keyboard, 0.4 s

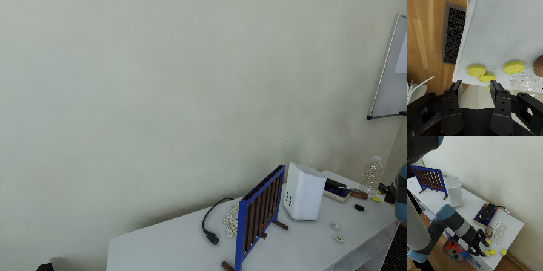R 836 460 593, 54 70 46, -66 0 76, 41. Camera 503, 0 28 96, 100 0 0

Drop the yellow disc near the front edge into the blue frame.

> d4 f11 w3 x1
